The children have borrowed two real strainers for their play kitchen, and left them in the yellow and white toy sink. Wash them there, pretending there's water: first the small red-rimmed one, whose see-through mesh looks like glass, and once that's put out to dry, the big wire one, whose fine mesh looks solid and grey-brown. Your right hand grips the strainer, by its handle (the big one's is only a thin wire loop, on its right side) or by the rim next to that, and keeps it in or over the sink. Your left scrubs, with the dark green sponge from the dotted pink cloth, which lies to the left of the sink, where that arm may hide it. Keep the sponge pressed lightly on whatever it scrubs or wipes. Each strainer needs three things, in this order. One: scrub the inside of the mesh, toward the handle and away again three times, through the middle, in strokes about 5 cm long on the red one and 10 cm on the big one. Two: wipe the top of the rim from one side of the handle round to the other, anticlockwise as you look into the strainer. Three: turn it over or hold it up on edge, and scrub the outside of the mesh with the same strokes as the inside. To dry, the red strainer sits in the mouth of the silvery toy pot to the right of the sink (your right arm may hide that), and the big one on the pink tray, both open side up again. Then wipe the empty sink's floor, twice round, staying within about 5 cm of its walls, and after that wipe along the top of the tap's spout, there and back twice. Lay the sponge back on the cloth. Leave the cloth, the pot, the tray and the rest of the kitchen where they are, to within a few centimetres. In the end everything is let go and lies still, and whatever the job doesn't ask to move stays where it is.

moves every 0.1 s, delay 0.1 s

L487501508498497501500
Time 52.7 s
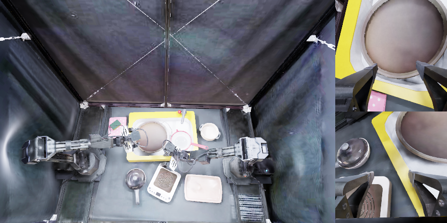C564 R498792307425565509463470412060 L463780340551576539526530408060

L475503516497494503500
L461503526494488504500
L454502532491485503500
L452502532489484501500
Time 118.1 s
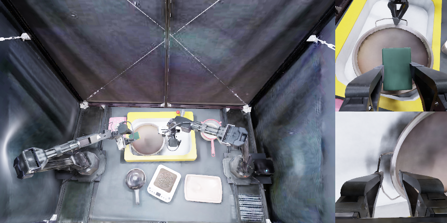C564 R506797346471595491595530509026 L461773338577561522529498404034

R497506494498499511500 L501498502
R493509494498500506500 L502497502
R489508494499500503500 L502497502
R489510493 L502498502
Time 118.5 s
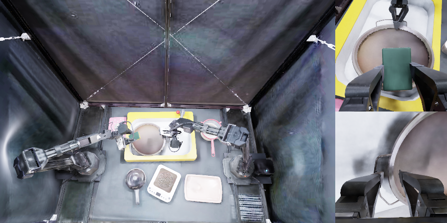C564 R504802346462592491592538510026 L461773338576561522529498404034

R490505494499499502491 L502497502
R491499495499499502491 L501498503
R495497496499500502478 L502497503
R498496497499500501482 L502497502
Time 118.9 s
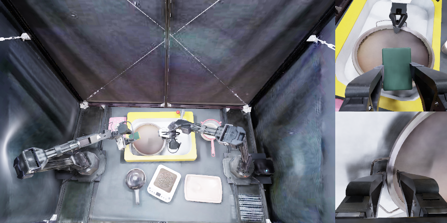C564 R503805345462592490592538510015 L461773338577561522529498404034

R498495496499500501490 L501498503
R499496496499500501490 L502498502
R498495495499500501490 L502497502
R499495496 L501498502
R499495495 L502498503
R499495496 L502498502
R499495495 L502497502
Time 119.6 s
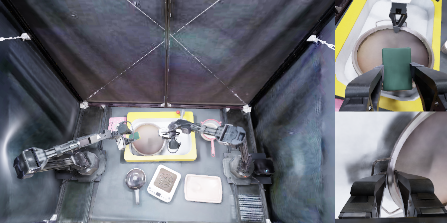C564 R503805345462592490592539510011 L461773338577561522529498404034

R498495495 L501497503
R499496496 L502497502
R500499496 L502498502
R500498497 L502497502
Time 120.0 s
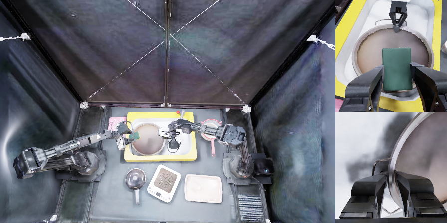C564 R502805345461592490591539509010 L461773338576561522529498404034

R499498496 L502498502
R500498497 L502497502
R499498497 L502497502
R499498497 L501498502
R500498497 L502497502
R499498497 L502498502
R499498497 L502497502
R500498497 L502497502
R499499496 L502497502
R500498497 L501498502
R499498496 L501498502
R499498497 L502498502
R499498497 L508507502498500509490
R500498497 L512514505497500517490
R500498497 L522525508496501530490
R500498497 L527532510496502536490
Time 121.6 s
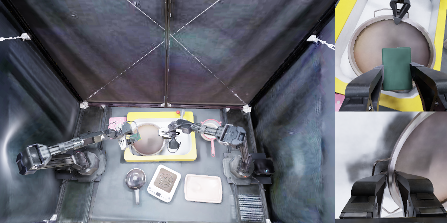C564 R502805345461592490591539509009 L462779338566573519532495405034

R499498497 L527538511496503539490
R500499497 L519541510498504530490
R500499497 L511542508499503520490
R500499497 L500535503500501510490
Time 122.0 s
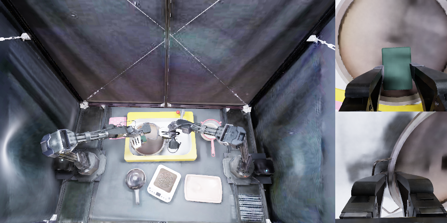C564 R502805345461592490591539509009 L468795340529595511530502405034

R500498497 L493526499500500504490
R499498496 L493505499501500501490
R500499496 L491492498500500503490
R500499497 L500500501501500499490
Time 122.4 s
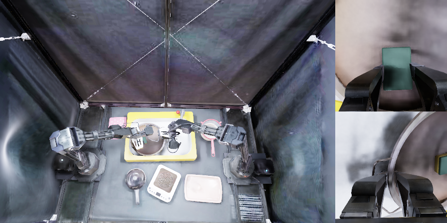C564 R502804345461592490591540509009 L467801340523597511530503405034

R500500496 L512511504503500493490
R500499497 L536512513506501485490
R499499496 L552508519508501480490
R500500496 L554503519508501480490
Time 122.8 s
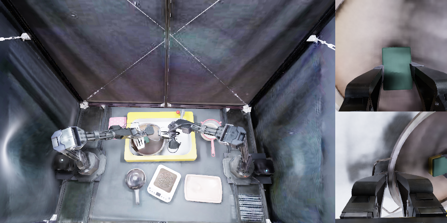C564 R502804345461592490591540509009 L473803343533593514531503405034

R500499497 L553499517507501481490
R500499497 L538495512505501486490
R500499496 L525493507504501490490
R500499497 L500495498501500500490
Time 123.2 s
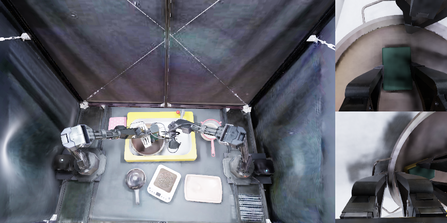C564 R502804345461592490591540509009 L487804347549585518531503405034

R500499497 L481498492498500508490
R500500496 L461498487496501515490
R500499497 L449497485495501518490
R500500496 L446494486495499519490
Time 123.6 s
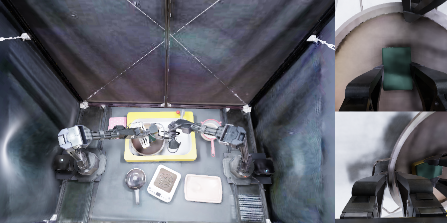C564 R502804345461592490591540509009 L480804344541590516530503405034

R500500497 L448491487495499519490
R500499497 L466490494497499513490
R500500496 L484489500499499507490
R500499497 L502501505501499499490
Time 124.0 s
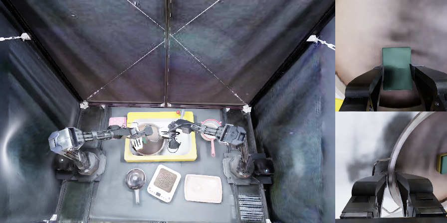C564 R502804345461592490591540509009 L466801340523597511530503405034

R500499496 L513513509503499493490
R500499497 L536512517506500485490
R500500496 L552507521508500480490
R500500496 L554503520508501480490
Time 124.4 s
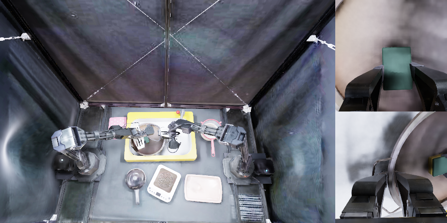C564 R502804345461592490591540509009 L473803343533593514531503405034

R500499498 L553499516508501480490
R500499497 L537496512506501485490
R500500497 L525493506504501490490
R500499497 L501495498501501500490
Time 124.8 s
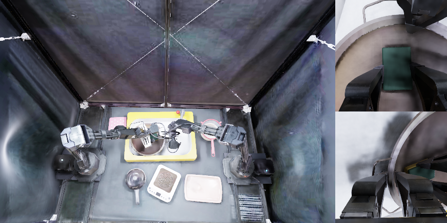C564 R502804345461592490591540509009 L486804347550585519531503405034

R500500497 L481497492498501508490
R500499496 L462497487496501515490
R500500496 L449497484494500519490
R499499497 L447494485494499519490
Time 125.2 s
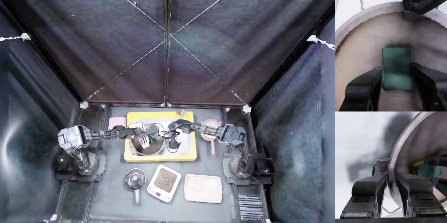C564 R502804345461592490591540509009 L480804344541590516530503405034

R500499497 L449491487495499519490
R500500496 L466490494497499513490
R499499497 L484490499499500507490
R500499496 L502501506501499499490
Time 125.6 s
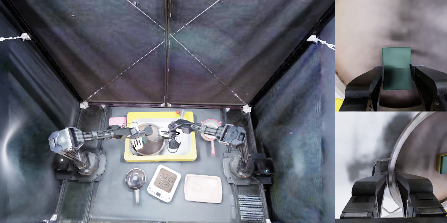C564 R502804345461592490591540509009 L466801340523597510530503405034

R500500496 L514512509503499493490
R500499496 L537511517506500484490
R500500496 L552508521508500480490
R499499497 L554502520508501480490
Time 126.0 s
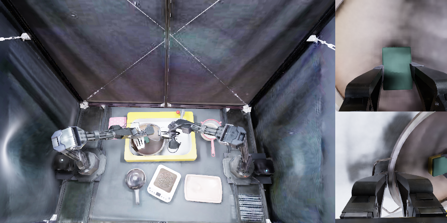C564 R502804345461592490591540509009 L473803343533593513531503405034

R499499497 L553498516508502481490
R500499497 L537496511506501486490
R500500497 L525492507504501489490
R500499497 L501495498501501500490
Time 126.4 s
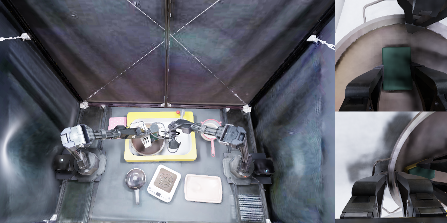C564 R502804345461592490591540509009 L486804347549585519531503405034

R500499496 L481498491498500508490
R500500497 L461498487496500515490
R500500496 L449497484495500518490
R500500496 L447494485495500519490
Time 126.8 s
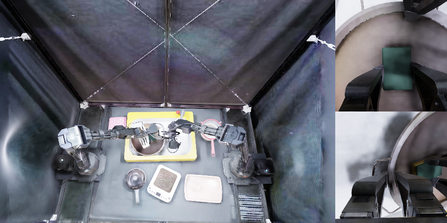C564 R502804345461592490591540509009 L480804344541590516531503405034

R500499496 L449491487495500519490
R500499496 L466489493496500514490
R500500496 L483487499498499508490
R500499497 L499486504501499499490
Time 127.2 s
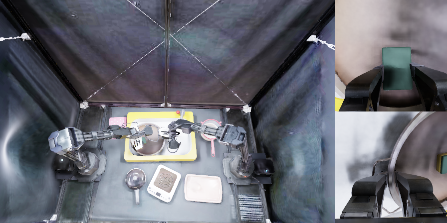C564 R502804345461592490591540509009 L466801340523597510530503405034

R499499496 L511483508504499491490
R500499497 L507474506507499480490
R500499497 L499465503509500472490
R500499497 L497460504510499470490
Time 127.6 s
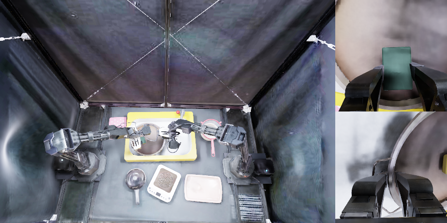C564 R502804345461592490591540509009 L465796339533594512530502405034

R500500496 L499460504509498471490
R500500497 L502469504507498478490
R500500497 L501478505505498484490
R500500496 L504486504503499491490
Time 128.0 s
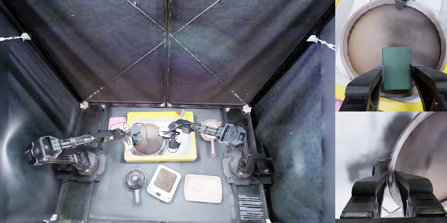C564 R502804345461592490591540509009 L465786339558579518530500404034

R500500497 L506490505502499495490
R500500496 L504493504502499497490
R500499496 L504493504502499498490
R500499497 L504494504502500498490
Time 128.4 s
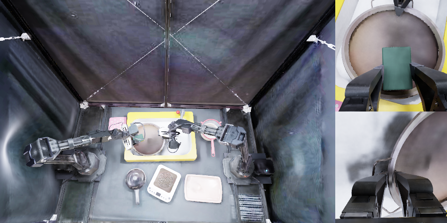C564 R502804345461592490591540509009 L465785339562576519530499405034

R500499497 L504494504
R500499497 L504494504
R500499497 L503494504
R500500496 L504493505503499498490
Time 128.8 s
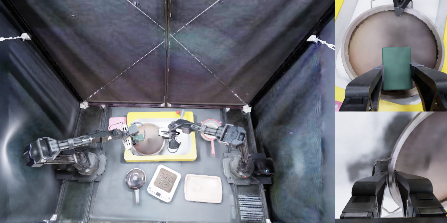C564 R502804345461592490591540509009 L465785339562576519530499405034

R500500497 L504494504503500498490
R500499497 L504493505502500498490
R499499497 L503494503
R500499497 L503495503
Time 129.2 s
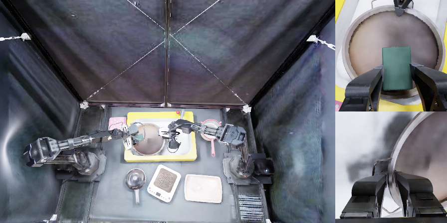C564 R502804345461592490591540509009 L465785339562576519530499405034

R500500496 L503494505
R500499497 L503494505502500498490
R500499496 L513495520502513503490
R500499497 L517494524502517503490
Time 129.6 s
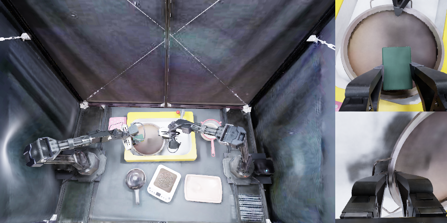C564 R502804345461592490591540509009 L466785339562577517526500403034

R500500496 L526493539499527504490
R501500497 L533492544498536506490
R500499497 L535493549497541508490
R500500496 L536494546498542507490
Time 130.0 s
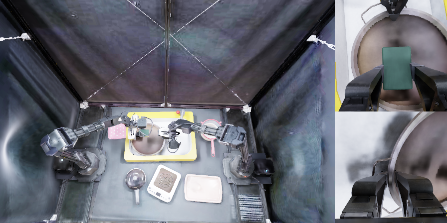C564 R502804345461592490591540509009 L474786350556583492487499401034

R500499497 L536496542499543507490
R500500496 L541503526499543504490
R500499496 L546509512499544501490
R500499496 L545511501500538498490
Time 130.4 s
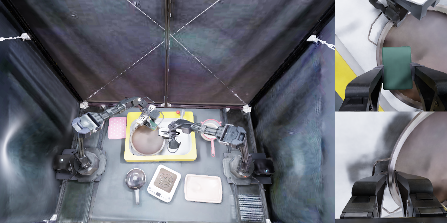C564 R502804345461592490591540509009 L486789362536585462438491422034

R500499496 L542514492499532497490
R500500496 L527508494501518497490
R500499496 L515504498502507497490
R500500497 L495491512504491497490
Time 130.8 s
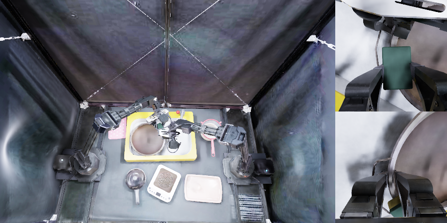C564 R502804345461592490591540509009 L497797359521584449416488447034

R500499497 L481485522505480498490
R500500498 L467484528507469499490
R500499497 L456486534507463500490
R500499497 L451488529507461500490
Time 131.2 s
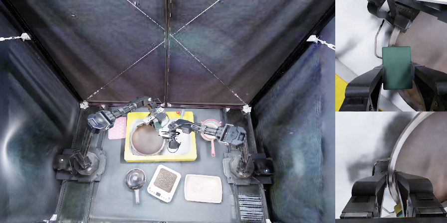C564 R502804345461592490591540508009 L492796363532585458431491428034

R500499497 L450490520507463500490
R500499497 L449490508505475500490
R500499497 L447490499504487501490
R500499497 L448491489503489501490
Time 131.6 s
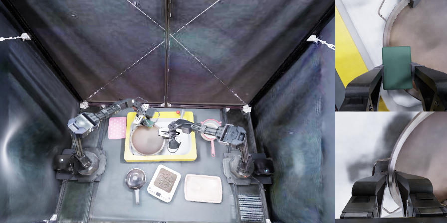C564 R502804345461592490591540508009 L476794367544587476461494408034

R500499497 L451493481503488501490
R500499497 L457496472503485501490
R500499497 L462498466502483502490
R500500498 L472500456502484502490
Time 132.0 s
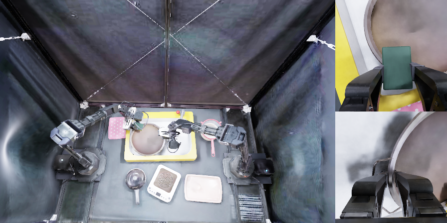C564 R502804345461592490591540508009 L460791360547587486477497403034

R500499497 L481500450502486502490
R500499497 L492502445502487502490
R500499498 L497504445502487502490
R500500497 L506505447502487502490
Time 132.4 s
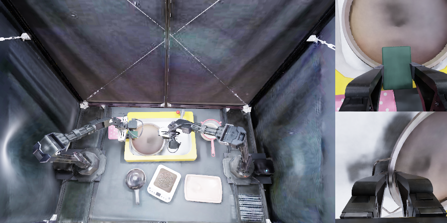C564 R502804345461592490591540508009 L454790345548588499500499400034

R500499497 L513506448503488502490
R500500497 L523508452503489502490
R501501497 L531508455503490502490
R500500497 L540508460503491501490
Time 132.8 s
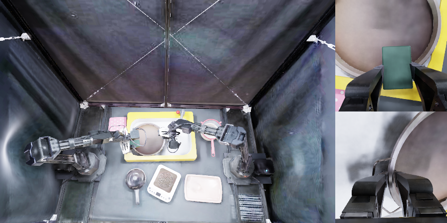C564 R502804345461592490591540508009 L459791331546588511523500403034

R500500498 L546508466504491501490
R500500497 L548508479504492501490
R500500497 L551507489504493501490
R500501497 L549507501503490500490
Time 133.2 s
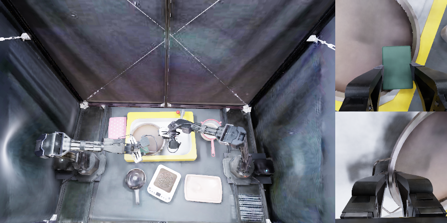C564 R503804346461592490591540508009 L473793322542588521539503408034

R499500496 L549505509503488499490
R498501494 L545502513504478499490
R499500494 L540501513505470500490
R498500495 L538499512505474499490
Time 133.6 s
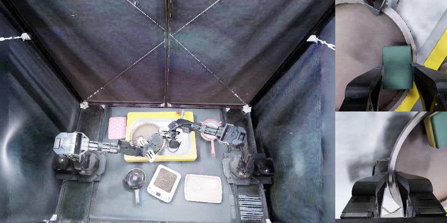C564 R503804346461592491591540509009 L487796326533589533561506421034

R498500493 L540496511505481498490
R498500494 L535491510503492497490
R498500494 L530487508501500495490
R497500492 L509472495499507494490
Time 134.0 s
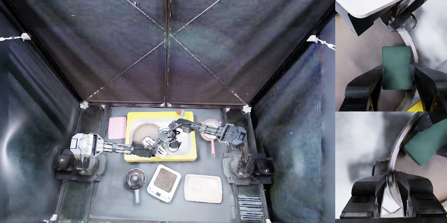C564 R503804347462592491592539509009 L494798333519588544578514439034

R496499492 L489459483499511494490
R497500493 L469447485495526495490
R496500494 L455447495493539498490
R496500494 L450455509491536500490
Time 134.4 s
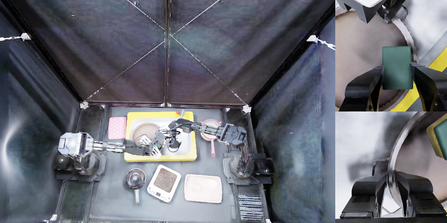C564 R503804346461592490592539509009 L487789328527590533560511421034

R497500493 L449463516490528501490
R497500493 L451470515488525499490
R497500494 L452474514486524497490
R497500493 L453475515485520490490
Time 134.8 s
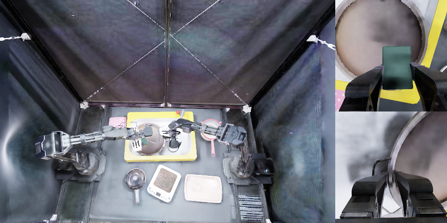C564 R503804346461592490592539509009 L468778333531595507521500402034

R497500494 L455475515484518485490
R497500494 L460476515487513478490
R497500494 L464478514488509473490
R497500494 L471477513493502467490
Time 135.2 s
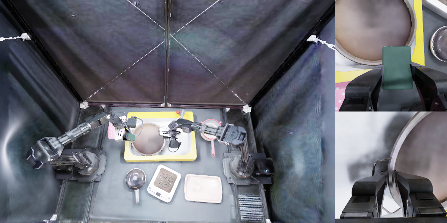C564 R503804346461592490592539509009 L451772337545587480494480402034

R497500494 L475476513496497463490
R497482491500500504492 L481472513501491458490
R498462488501502508492 L485469514504487455490
R494447487509507514492 L492468513507485456490
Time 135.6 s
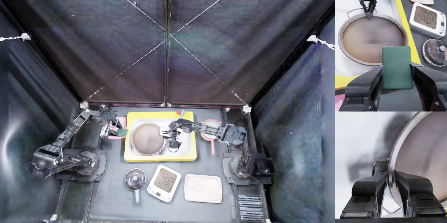C564 R504803345461591490591540508009 L443764341580556477486481403034

R489438490517512520492 L498468512507484458490
R487446496522515526492 L505472509505488467490
R488457503523515529492 L508476507502492474490
R490465506517510532492 L511479504500496479490
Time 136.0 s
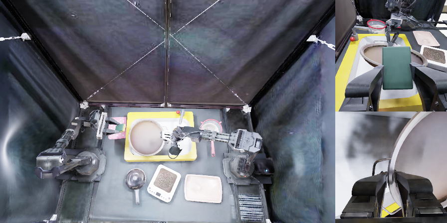C564 R501788341443581514582557503009 L443754345599514494495493400034

R489466504512504535492 L513480502500498481490
R492469510505502531492 L514481500501499482490
R494475507499500525492 L509487500501500488490
R495474507496496527492 L508487501500500489490
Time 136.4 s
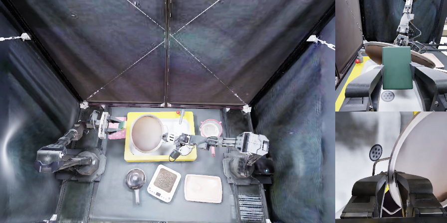C564 R498781341421555527558581505008 L447747346600492497497495400034

R494474506491491530492 L512484502501500488490
R494477504486489531492 L518480501501502487490
R493477503484487531492 L521478501501502486490
R492474502483487531492 L522477502502502486490
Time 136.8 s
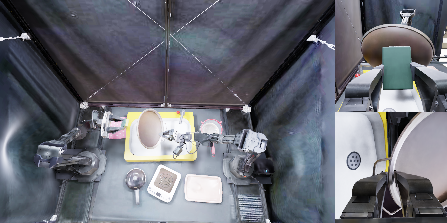C564 R496774341405527513527596497008 L451742346597478497496496400034

R491470501486490533492 L525473503502502485490
R491469502488494535492 L527472502502502484490
R491469500493501534492 L536469500502501483490
R492472498498507531492 L543465500503500483490
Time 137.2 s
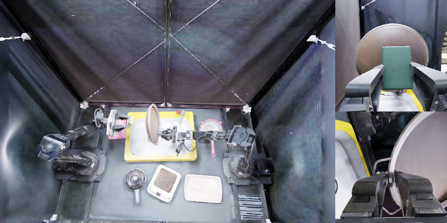C564 R492766340400491502490598482008 L460734347592460495494497400034

R494479497500507522492 L540474499501500490490
R496485499501505514492 L533483499501500497490
R500487507501504508492 L517492502
R502486510501503506492 L506495503501499500490
